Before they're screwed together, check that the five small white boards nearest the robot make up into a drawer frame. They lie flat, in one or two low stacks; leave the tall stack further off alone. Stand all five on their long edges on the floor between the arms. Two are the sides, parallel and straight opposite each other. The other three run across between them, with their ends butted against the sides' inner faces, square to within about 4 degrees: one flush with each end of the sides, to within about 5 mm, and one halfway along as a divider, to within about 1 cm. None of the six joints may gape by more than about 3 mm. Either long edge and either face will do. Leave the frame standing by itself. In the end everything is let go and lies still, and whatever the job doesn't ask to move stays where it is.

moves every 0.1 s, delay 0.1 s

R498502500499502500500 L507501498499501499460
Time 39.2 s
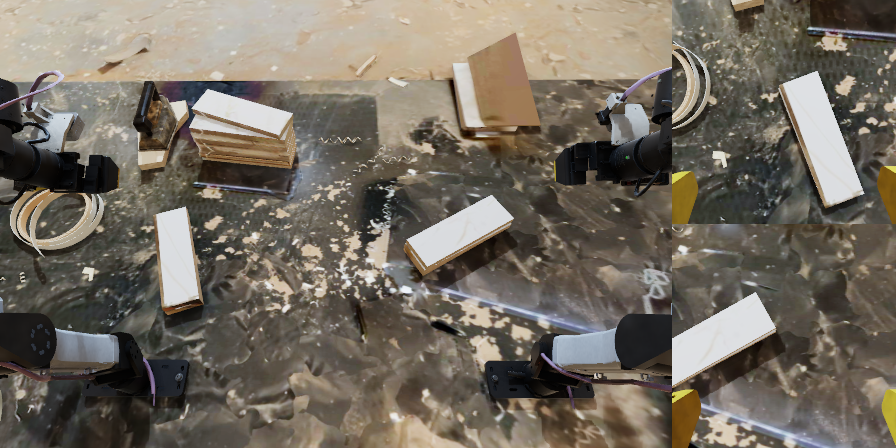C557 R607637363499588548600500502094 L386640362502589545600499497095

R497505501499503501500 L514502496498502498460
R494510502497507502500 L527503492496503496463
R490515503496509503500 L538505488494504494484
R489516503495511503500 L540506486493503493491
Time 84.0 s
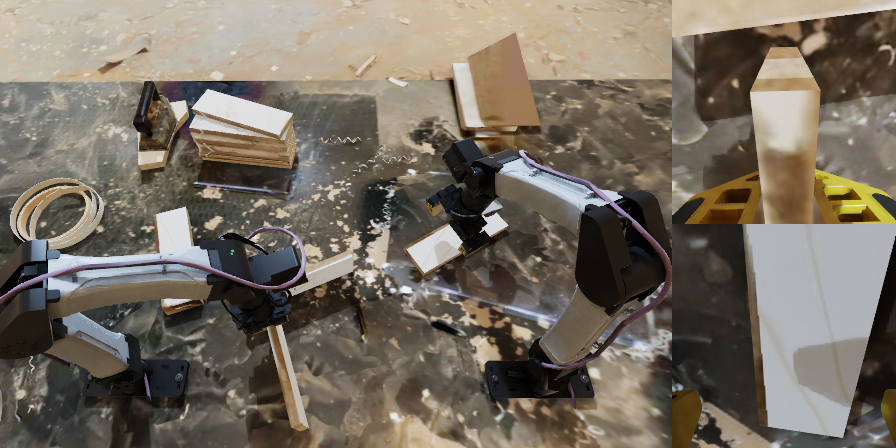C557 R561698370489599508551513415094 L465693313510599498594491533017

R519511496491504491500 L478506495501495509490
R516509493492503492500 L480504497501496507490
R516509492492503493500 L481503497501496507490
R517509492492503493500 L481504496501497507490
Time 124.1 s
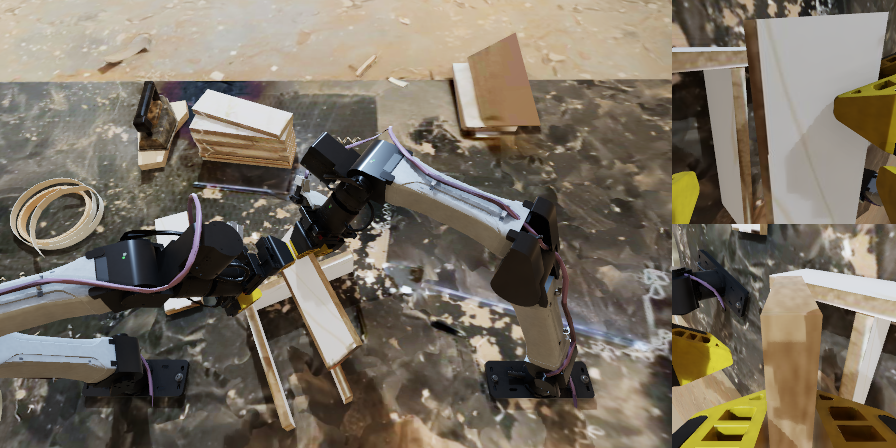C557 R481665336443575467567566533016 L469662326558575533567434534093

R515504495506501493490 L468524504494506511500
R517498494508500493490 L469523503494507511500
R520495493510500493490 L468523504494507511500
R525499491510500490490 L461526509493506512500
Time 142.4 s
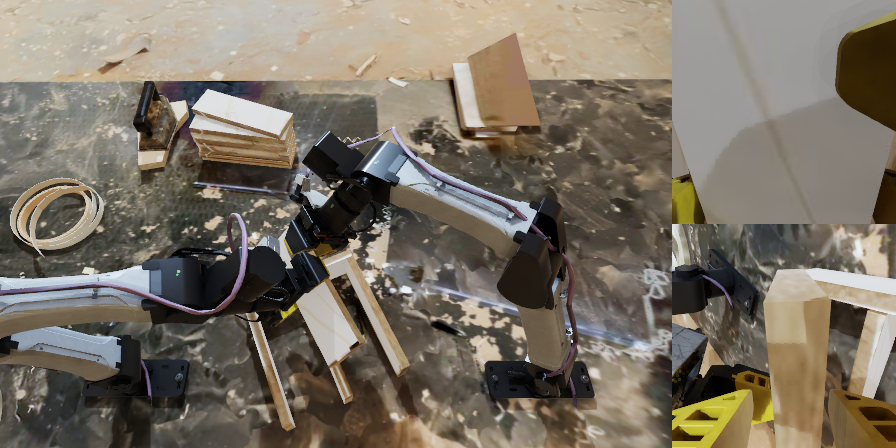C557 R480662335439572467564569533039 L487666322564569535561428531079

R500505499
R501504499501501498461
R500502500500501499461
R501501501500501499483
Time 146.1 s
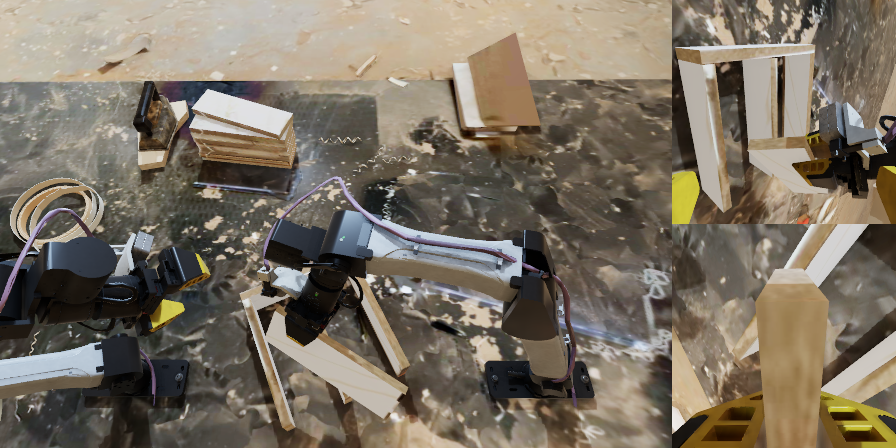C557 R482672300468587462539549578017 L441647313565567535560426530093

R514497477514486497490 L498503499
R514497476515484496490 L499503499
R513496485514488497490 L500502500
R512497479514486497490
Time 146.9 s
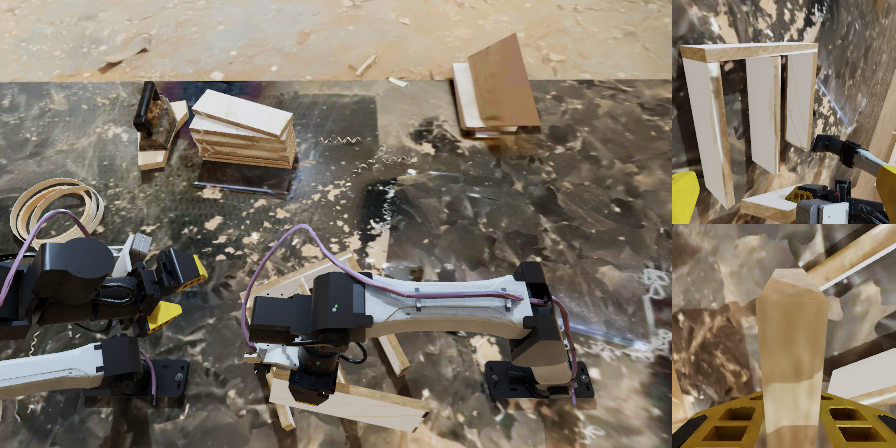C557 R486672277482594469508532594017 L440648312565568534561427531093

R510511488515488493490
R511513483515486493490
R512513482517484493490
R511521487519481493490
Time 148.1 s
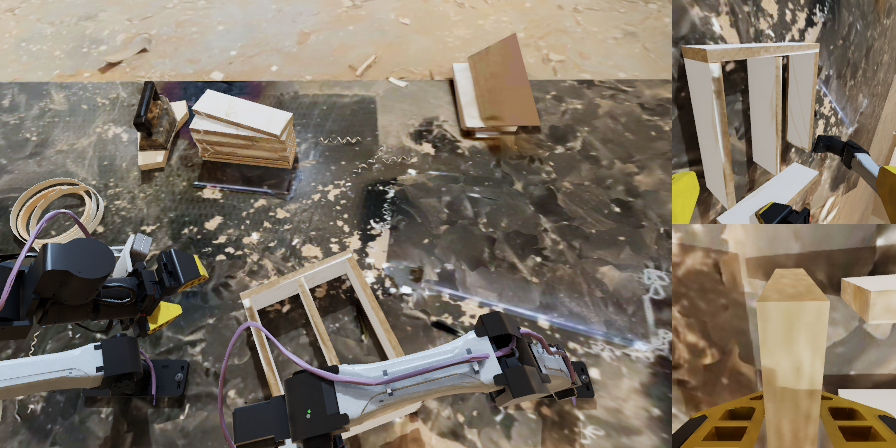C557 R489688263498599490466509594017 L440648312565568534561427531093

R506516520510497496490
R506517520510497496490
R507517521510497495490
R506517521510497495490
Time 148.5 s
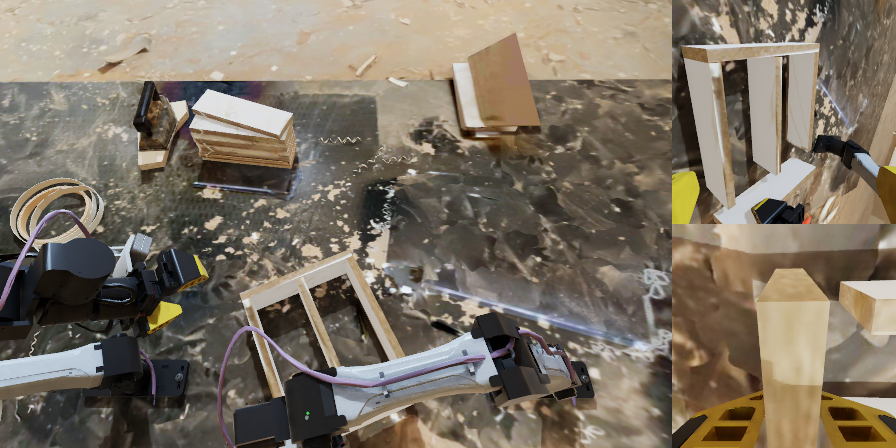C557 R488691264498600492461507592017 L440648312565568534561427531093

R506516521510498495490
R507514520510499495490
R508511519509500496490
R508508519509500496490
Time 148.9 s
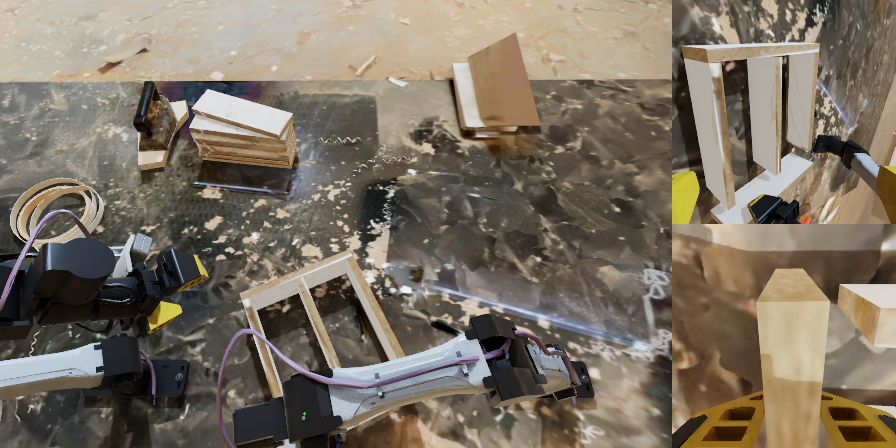C557 R488693265499600492460506591017 L440648312565568534561427531093

R508507518509500496490
R507504518509500496490
R507504518508501496490
R508504516507501496490
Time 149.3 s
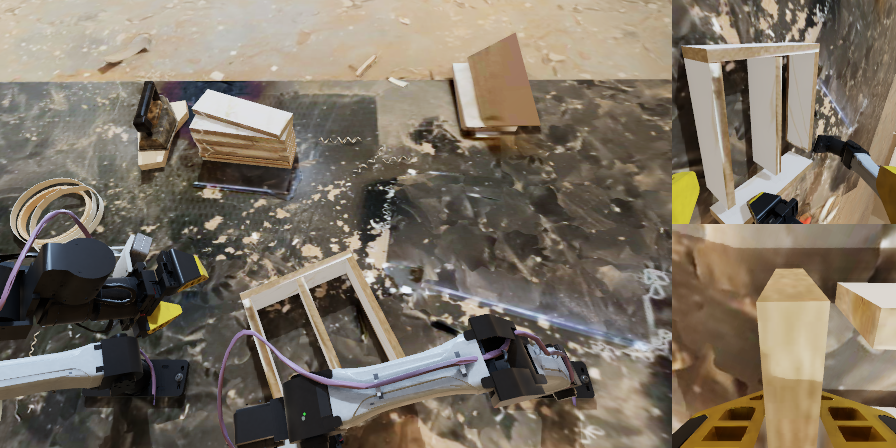C557 R488694266499600495459504591017 L440648312565568534561427531093

R507504512506501496490
R506504507504500497490
R505503503502500498490
R503502500
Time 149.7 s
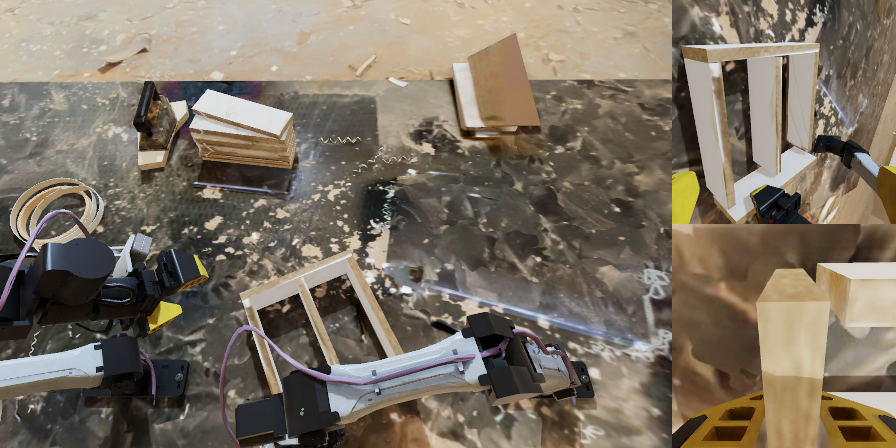C557 R490695270502600500460501592017 L440648312565568534561427531093

hold
R500499498
R499498498
R499498498
R499498499
R499498499
R499498499
R499498499
R499498499
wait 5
R499500500
R498501501
R497504502500499500490
R496506502
R494509503500498500490
R493511504
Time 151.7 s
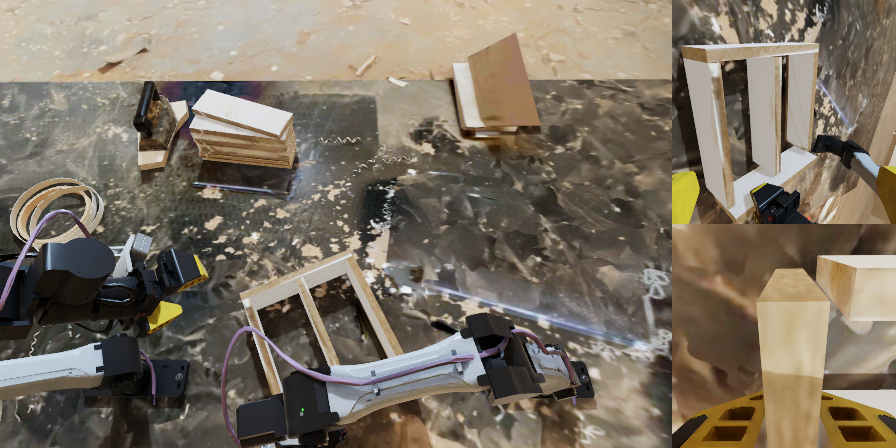C557 R490696270503600500460501592017 L440648312565568534561427531093

R493511503
R494510503
R495507502
R495505502
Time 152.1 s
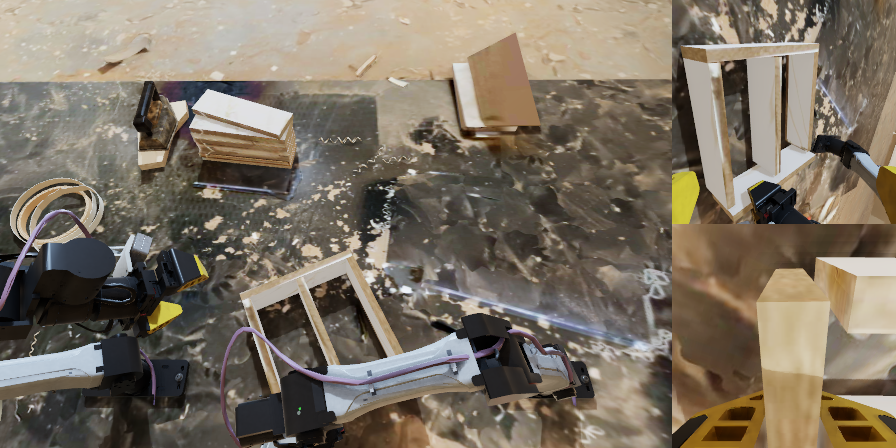C557 R489697270503600500459501591017 L440648312565568534561427531093

R496505502
R496505502
R496505502
R496503502
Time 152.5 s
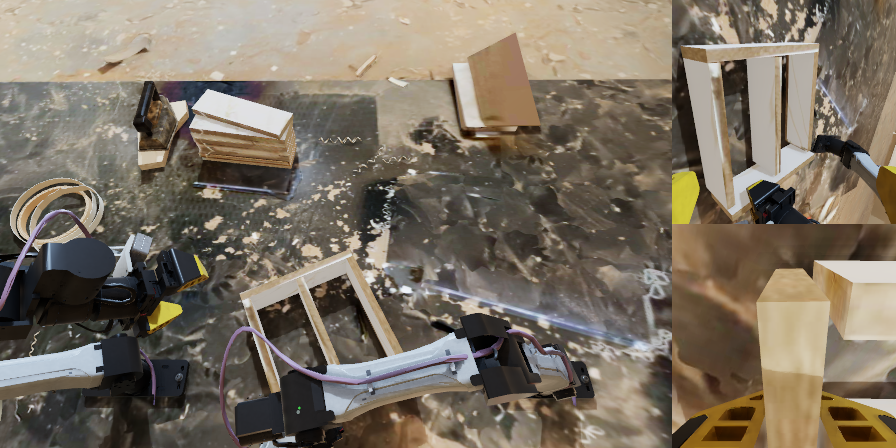C557 R489698271503600500459501591017 L440648312565568534561427531093

R496501504501499501490
R496499505
R497498506
R497499507
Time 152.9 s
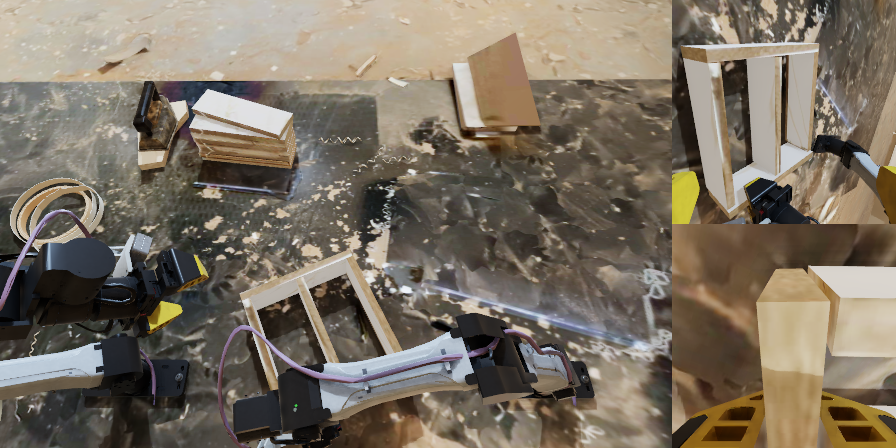C557 R488699271503600500458501591017 L440648312565568534561427531093

R496499508
R496500509501498500490
R497500510
R497500511
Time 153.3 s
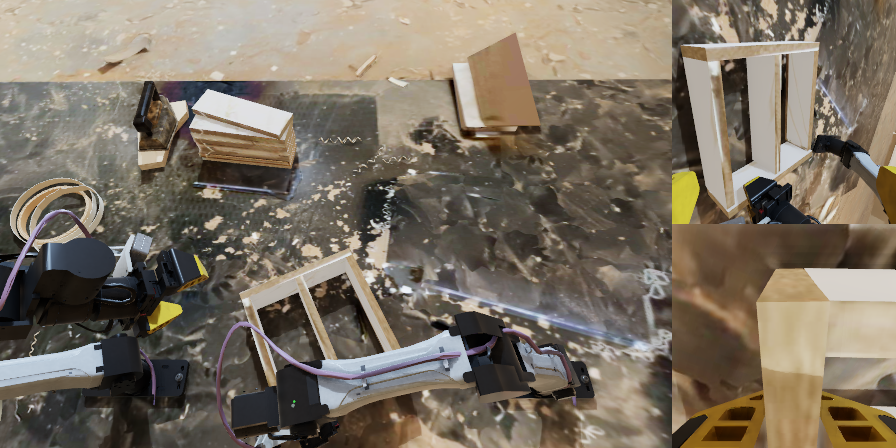C557 R487699272502600500458501591017 L440648312565568534561427531093

R498501510
R498503508
R499503507
R499503506
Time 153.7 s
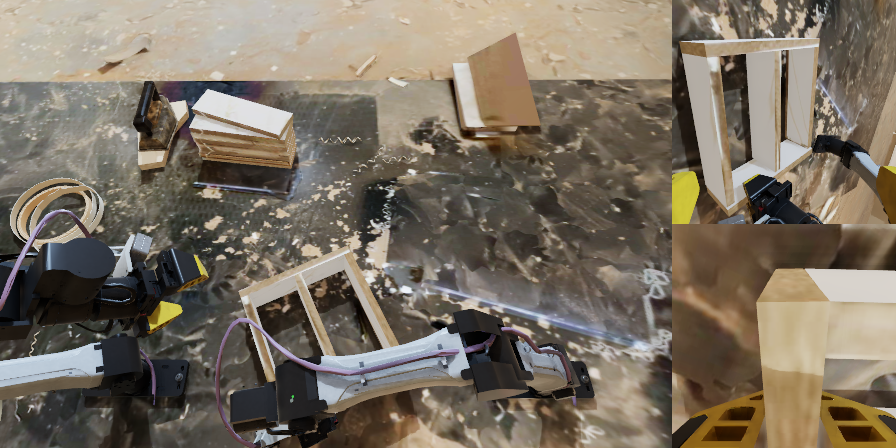C557 R487699273502600500457501590017 L440648312565568534561427531093

R499503506
R499503506
R499502506
R499503506
R499503505502500501524
R500502504502500501524
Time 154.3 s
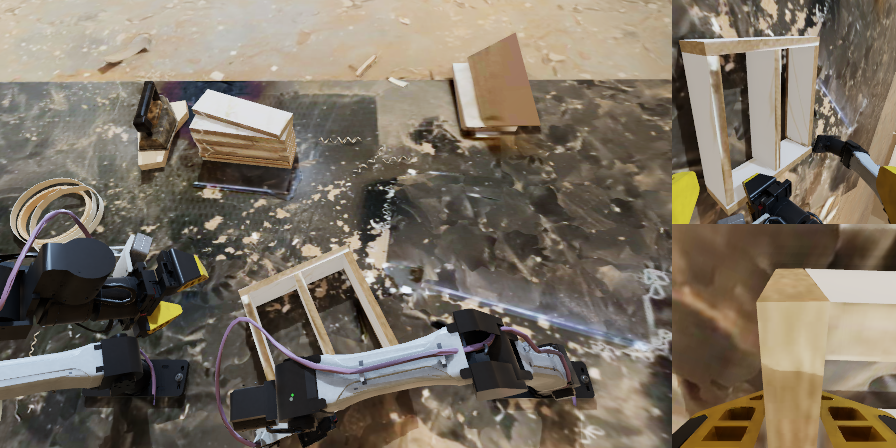C557 R486699274502600500457501590019 L440648312565568534561427531093

R501502502502500500520
R503501497
R503500493
R503500494
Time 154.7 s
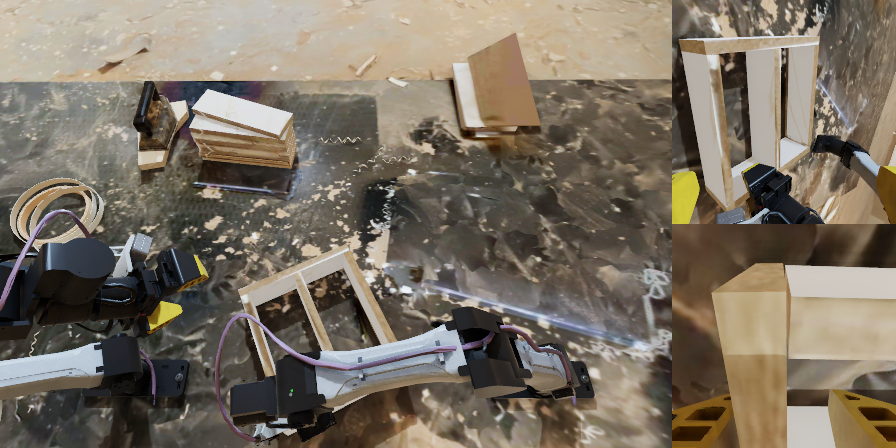C557 R486700277501600503457498590039 L440648312565568534561427531093

R502493495
R501486496
R501471498499501501500
R501457499499502502500
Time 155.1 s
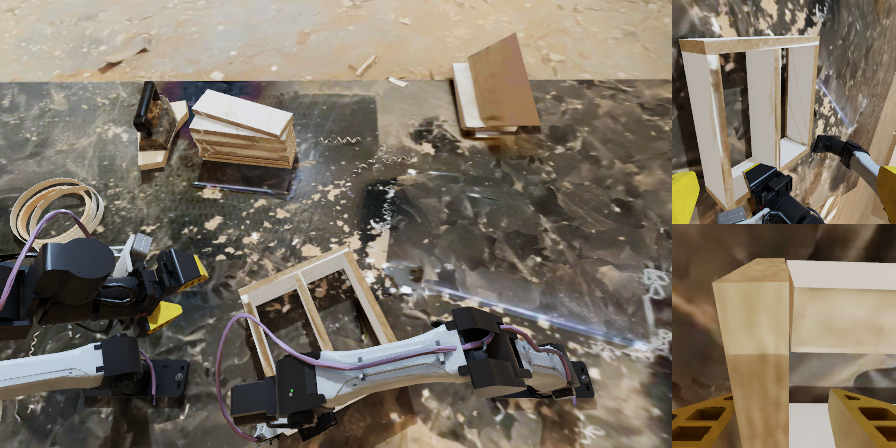C557 R486698277502600503457498590039 L440648312565568534561427531093

R506443509497506506500
R512434518496509510500
R519428529495512515540
R520425538494514518540
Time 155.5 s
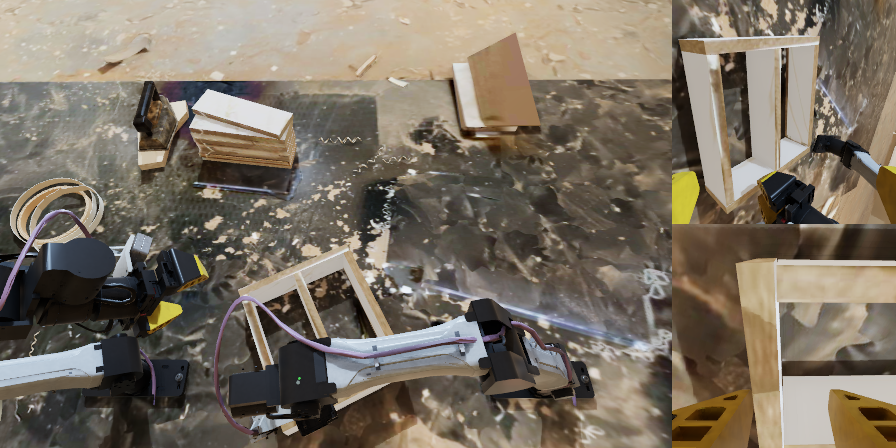C557 R487686279496600502460497592048 L440648312565568534561427531093

R520431542493515519536
R517439542492514519516
R518447542492513518509
R517448542492512519500
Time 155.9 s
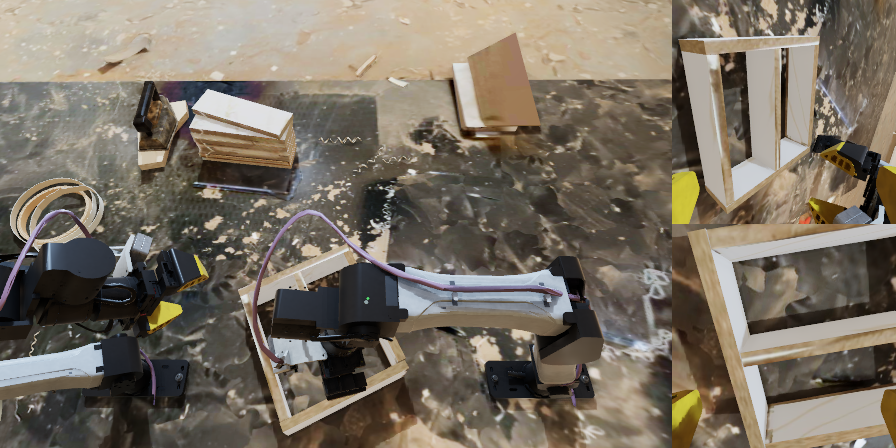C557 R495664297478598499479496598093 L440648312565568534561427531093

R516447539493510520500
R515446537494509520500
R510456526495506517500
R506466517496503513500
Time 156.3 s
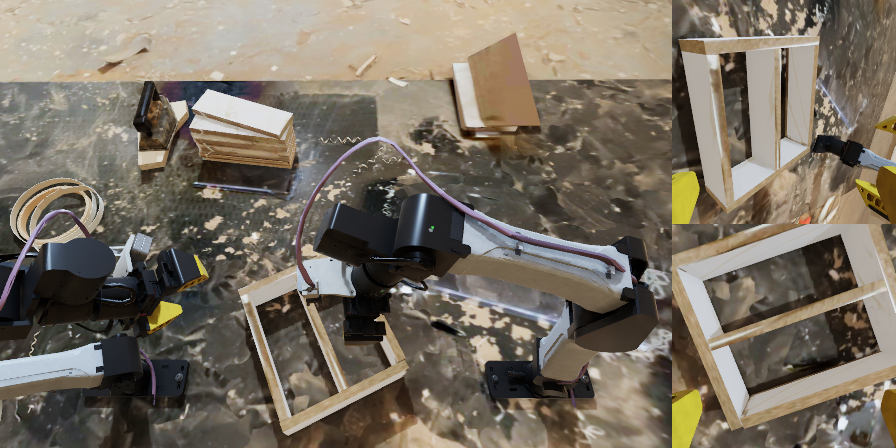C557 R501652311464593499492498600093 L440648312565568534561427531093

R499476505497499510500
R496481498498498508500
R496483495498497507500
R496483495499498507500
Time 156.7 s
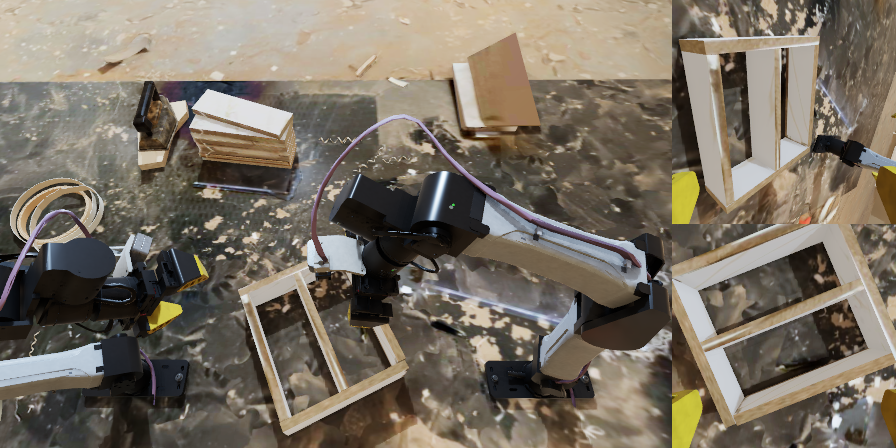C557 R503649315460592498495500600093 L440648312565568534561427531093

R496483496499498507500
R497484496499498507500
R497485497499499506500
R498489498500499505500
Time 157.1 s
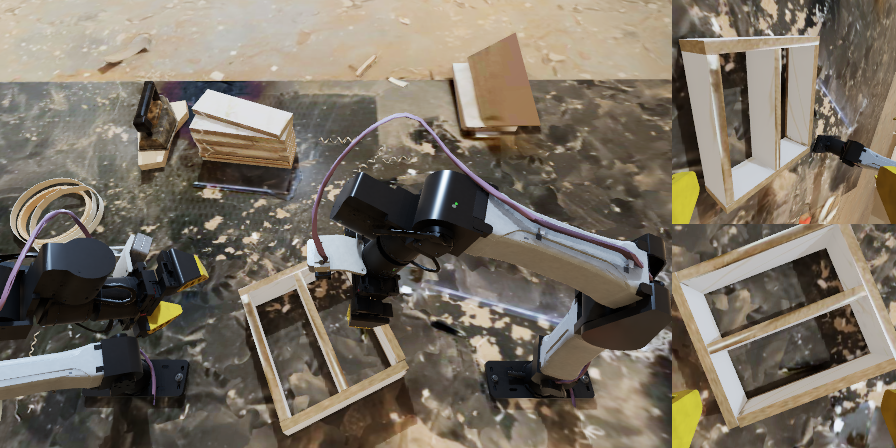C557 R502646314458590496494501600093 L440648312565568534561427531093

R498493499500500503500
R499498500
hold
hold
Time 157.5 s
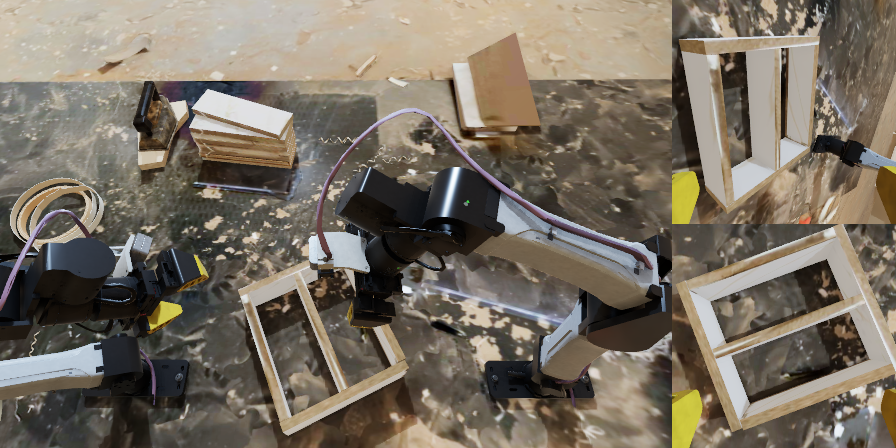C557 R502644313455589496493501600093 L440648312565568534561427531093

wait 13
R498507496501499498460
R496511492501498496460
R493522483502495493464
R490533475502493490485
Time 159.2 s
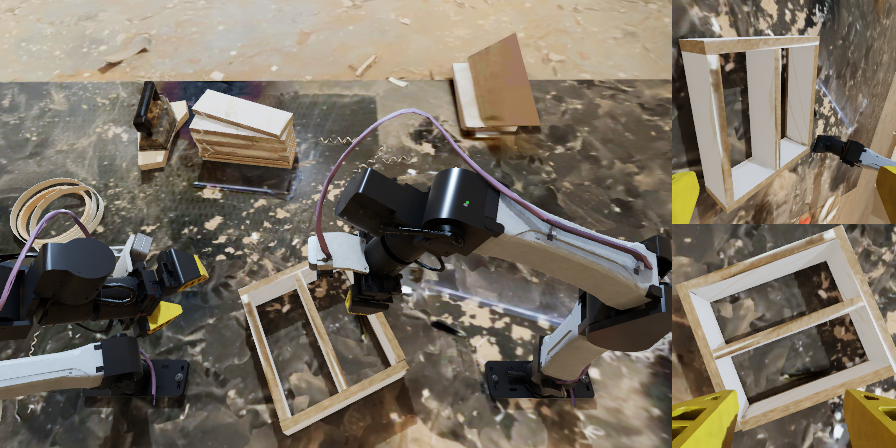C557 R501645312456590496492500600048 L440648312565568534561427531093

R490536474503493489492
R491539475503494487500
R492540476504494487500
R492541473504494487500
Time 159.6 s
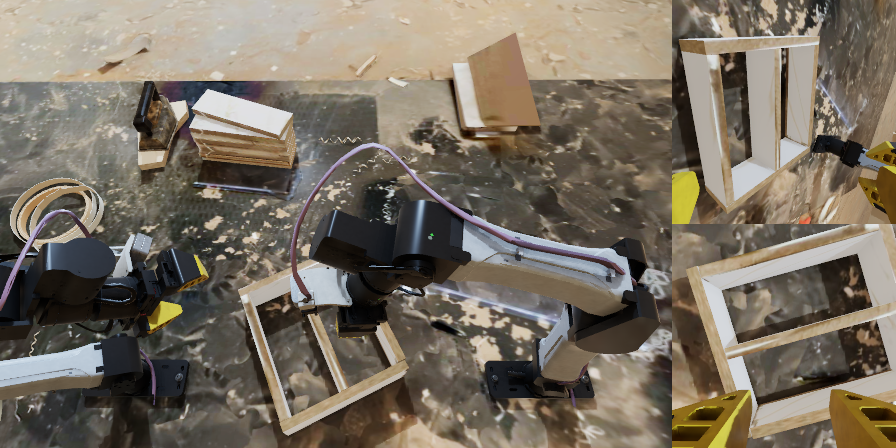C557 R497653304464593495484499599040 L440648312565568534561427531093

R496531481503496490500
R496531482503496489500
R496533481504495488500
R494538474504493487500
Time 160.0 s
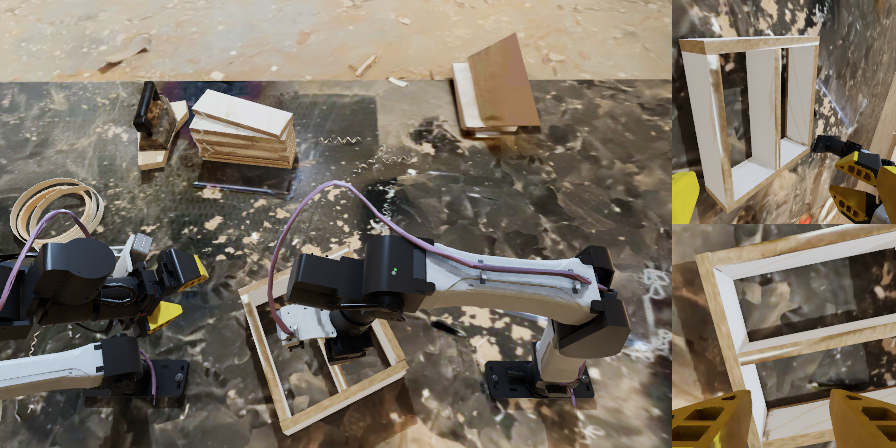C557 R494663296474596495477499597040 L440648312565568534561427531093

R497529479503495489500
R498526480503495490500
R497525480504495490500
R496530476504494488500
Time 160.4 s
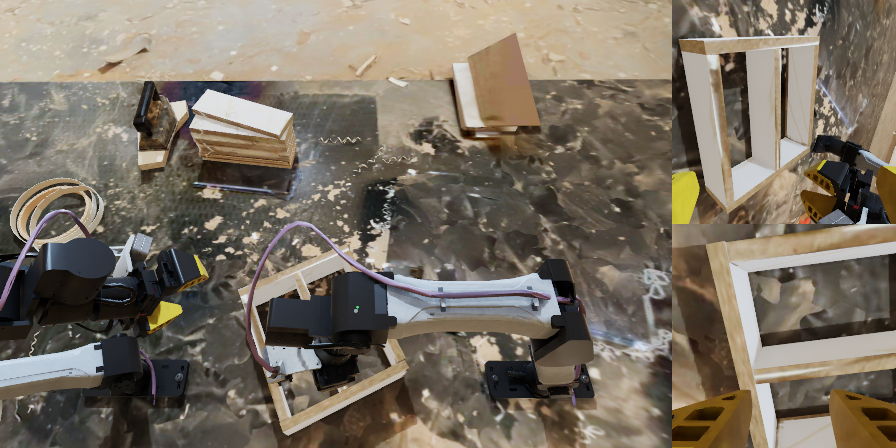C557 R491671289481598495471499596040 L440648312565568534561427531093

R500528479503494488500
R503527482503495488500
R505521486503496489500
R504519486504496490500
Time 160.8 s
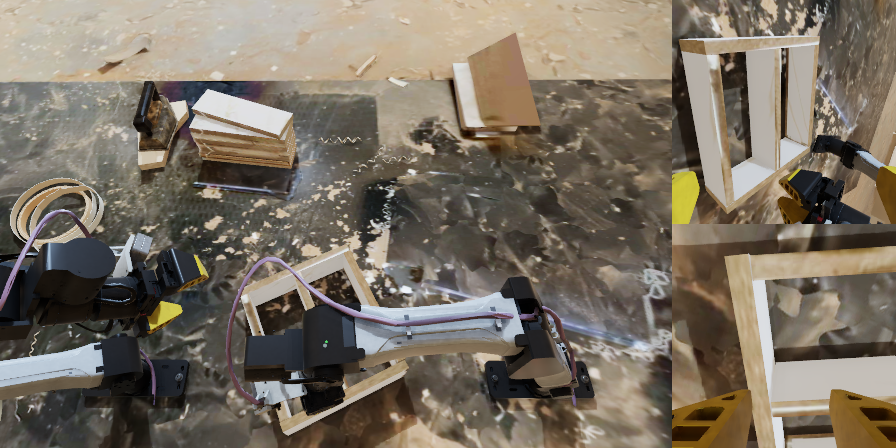C557 R487679282489599496465500594040 L440648312565568534561427531093

R505519485504496490500
R507519488503496490500
R508516492503497491500
R509511497503498492500
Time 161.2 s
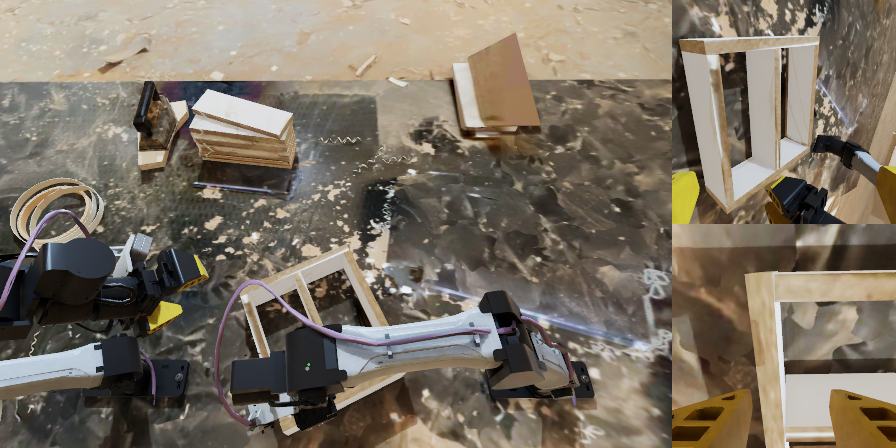C557 R485683278493600497461500592040 L440648312565568534561427531093

R509510496503498492500
R509510495503498493500
R509512494503498492500
R510514493503498491500
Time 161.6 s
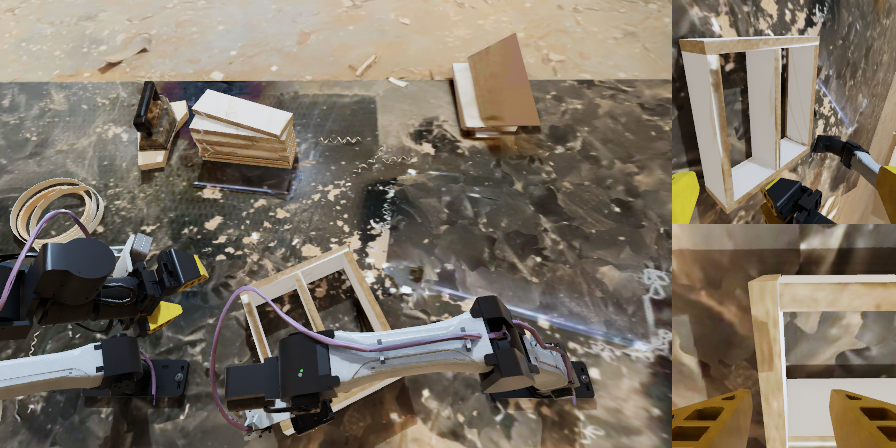C557 R484685276495600498460500592040 L440648313565568534561427531093

R509513494503498492500
R510511496503498493500
R512508499502499493500
R511506500502499494500
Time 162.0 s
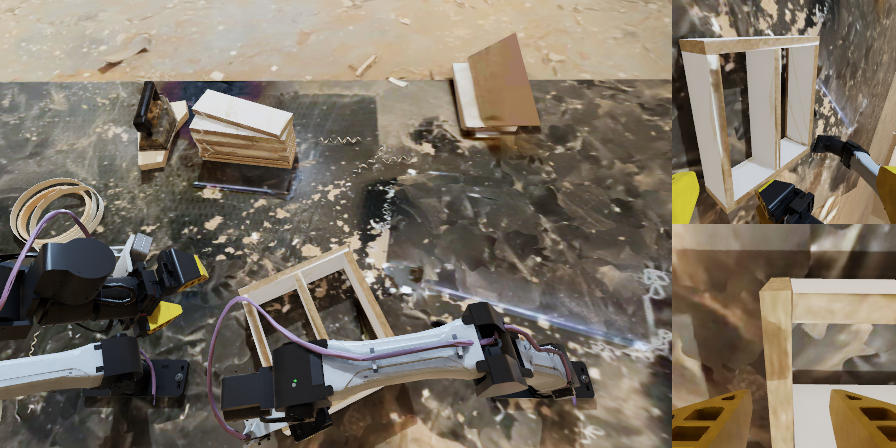C557 R484687275497600498459500591040 L440648313565568534561427531093

R511506500502499494500
R511506500502499494500
R509506500502499495500
R507505500502499496500
